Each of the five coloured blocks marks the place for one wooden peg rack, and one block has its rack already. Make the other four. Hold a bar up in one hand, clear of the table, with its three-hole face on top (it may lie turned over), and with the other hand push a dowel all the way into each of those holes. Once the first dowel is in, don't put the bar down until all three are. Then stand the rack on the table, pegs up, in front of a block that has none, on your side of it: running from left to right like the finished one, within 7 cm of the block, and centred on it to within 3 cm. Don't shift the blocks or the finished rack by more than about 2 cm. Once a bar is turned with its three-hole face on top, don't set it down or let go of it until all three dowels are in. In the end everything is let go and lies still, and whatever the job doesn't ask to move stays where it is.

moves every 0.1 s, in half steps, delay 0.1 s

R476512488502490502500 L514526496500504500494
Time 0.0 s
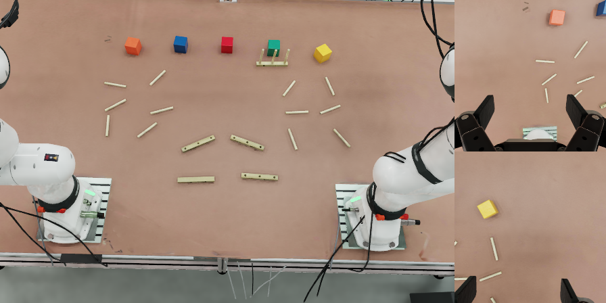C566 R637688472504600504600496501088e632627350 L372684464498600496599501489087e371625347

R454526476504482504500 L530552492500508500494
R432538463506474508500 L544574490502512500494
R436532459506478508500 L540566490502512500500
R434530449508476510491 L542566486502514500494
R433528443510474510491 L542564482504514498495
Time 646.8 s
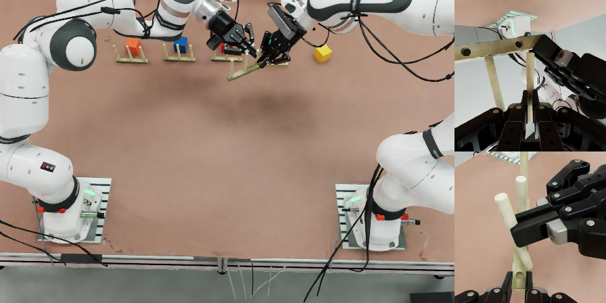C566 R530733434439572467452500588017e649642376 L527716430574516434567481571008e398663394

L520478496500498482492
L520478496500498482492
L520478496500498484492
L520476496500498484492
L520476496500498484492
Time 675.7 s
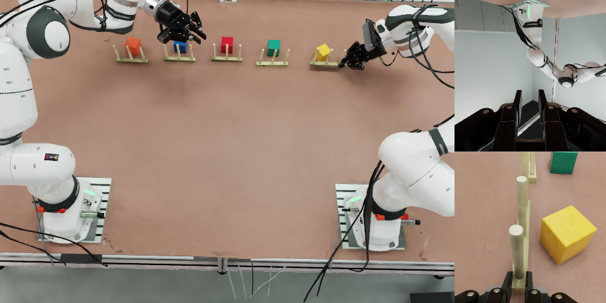C566 R620784477430571502503500600017e675662382 L482716446575499434566498575024e377663399

R488542494
R488538494
R490528496
R494518498
R496512498
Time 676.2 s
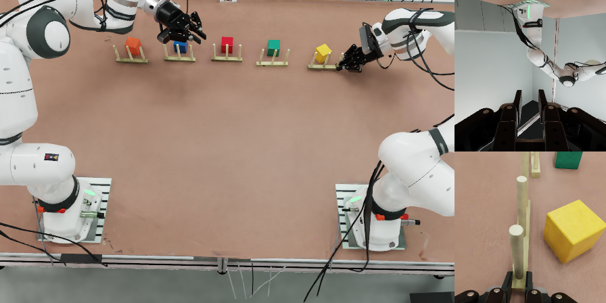C566 R619788476430572501502500600017e675665383 L482716446575499434566498575024e377663399

R498508498
R496508496
R496508498
R496508498
R496508498
R496508498
R496508498
R496508498
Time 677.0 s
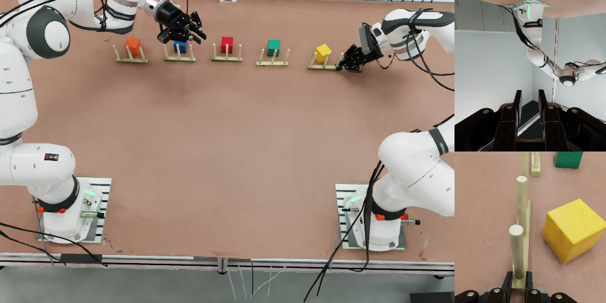C566 R619788476430572501501500600017e676665383 L482716446575499434566498575024e377663399

R498506498
hold
hold
hold
hold
R500498500500502498519 L494496484
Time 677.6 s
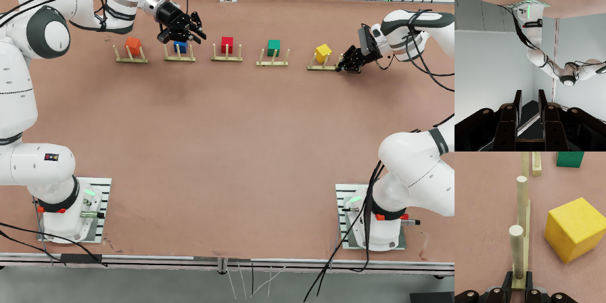C566 R619789476430571500501500600017e676666384 L482716446575499434566498575024e377663399

R500498500500502498519 L486492466
R502498500500502498519 L479488448
R500496498500500500511 L471482434
R500496496 L467478426
R500494496 L463476424
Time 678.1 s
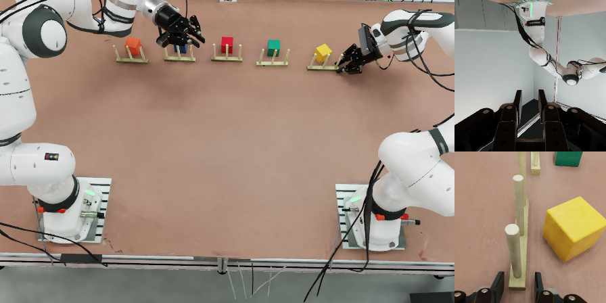C566 R619789476430572501501500600036e676666384 L481716442575498434566497575024e376660397

R516478496 L465476424
R532460494 L465478424
R542436486 L469480430
R546412474 L471482434
R538394460 L475484446
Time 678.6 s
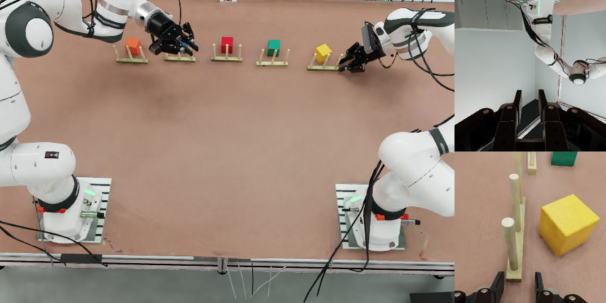C566 R623787477430572502502499600036e676665382 L476713430575498434566498575024e374650389

R528390450e473406438 L478486456
R517400444e465406440 L482486466
R503426446 L488488476
R497438448 L490488482
R494446452 L492490486
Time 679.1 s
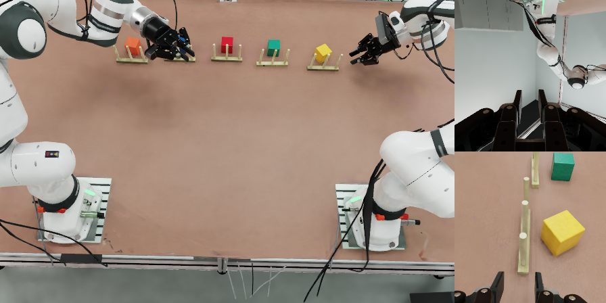C566 R629772475431573502501499600036e675655376 L474712425575499434566498575024e373645385

R496450454 L492490488
R498452458 L492490490
R498456460 L492488490
R496458462 L492488490
R494460464 L492488490
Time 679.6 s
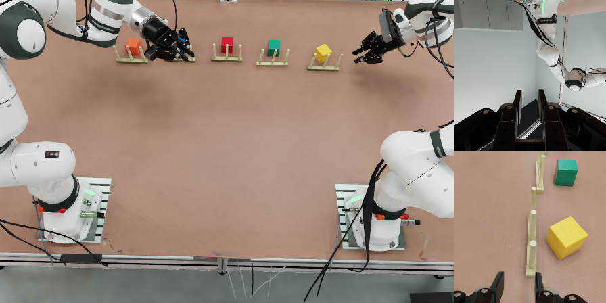C566 R630767472432573501501500600036e673651372 L474712424575499434566498575024e373645384

R494460464 L492488488
R494460464 L492488488
R494466466 L494490490
R492470468 L494490492
R492476470 L496492492
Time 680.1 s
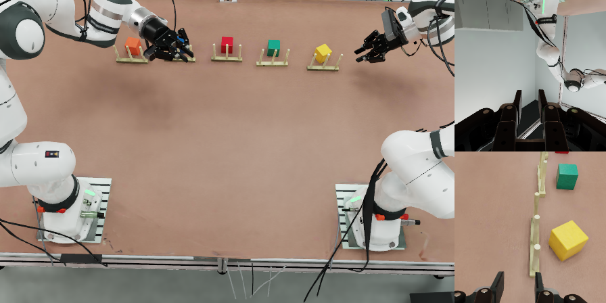C566 R630764470432573501501500600036e672648370 L473712424575499434566498575024e373644384

R490478472 L496492494
R490480474 L496492494
R492478474 L496492494
R494482478 L496492494
R496484482 L496492494
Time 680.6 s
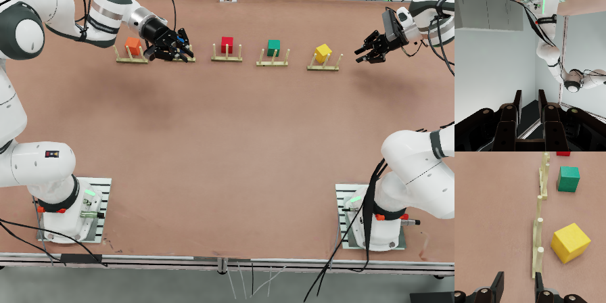C566 R630763469431572501501500600036e671647369 L473712424575499434566498575024e373644383

R494484484 L496494494
R494486484 L496496496
R494486484 L498498498
R494486484 L498498498
R494486486
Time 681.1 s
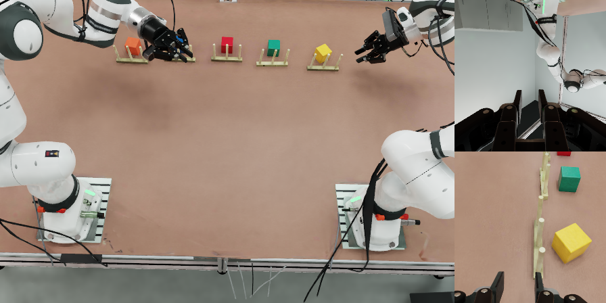C566 R630763469431572501501500600036e671647369 L473711423575499434566498575024e373643382

R498488486
R500490490
R498494494
R498496496
R498496496
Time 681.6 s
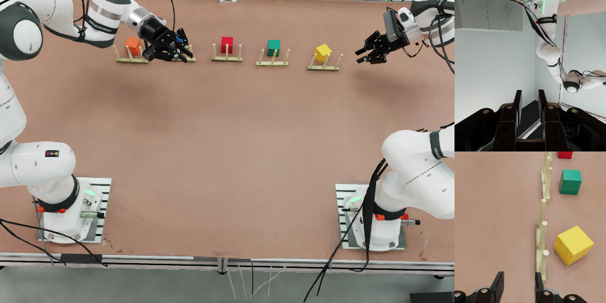C566 R629761467431572501501500600036e670645368 L473711423575499434566498575024e373643382

R498496498
R498496498
R498496498
R498496498
R498496498
R500496498
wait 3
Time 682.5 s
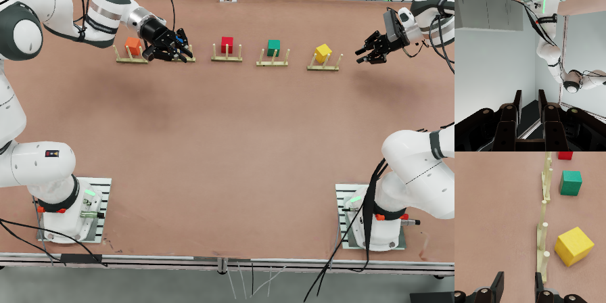C566 R629761467430572501501500600036e670645367 L473711423575499434566498575024e373643382

hold
hold
hold
hold
hold
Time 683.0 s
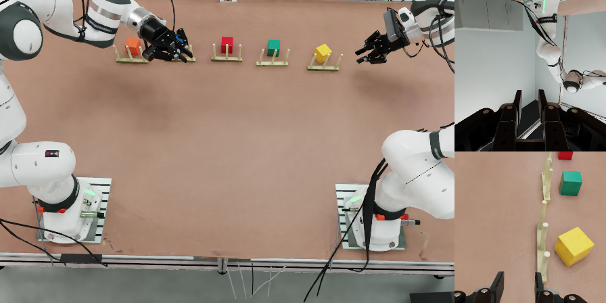C566 R629761467430572501501500600036e670645367 L473711423575499434566498575024e373643382

hold
hold
hold
hold
hold
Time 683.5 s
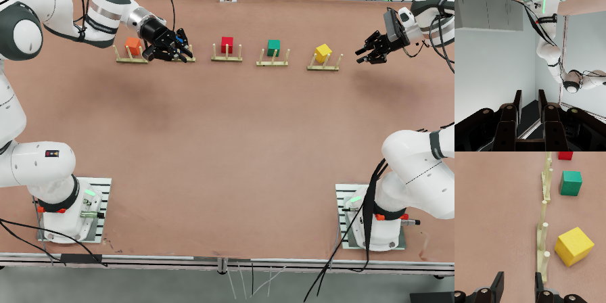C566 R629761467430572501501500600036e670645367 L473711423575499434566498575024e373643382

hold
hold
hold
hold
hold
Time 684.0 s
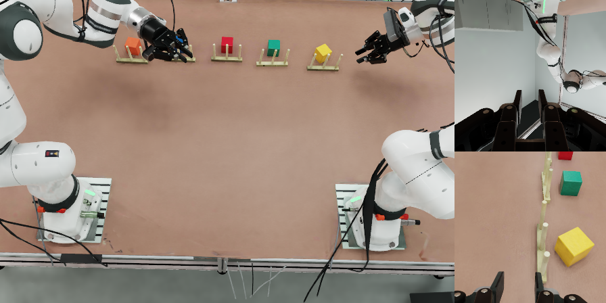C566 R629761467430572501501500600036e670645367 L473711423575499434566498575024e373643382

done
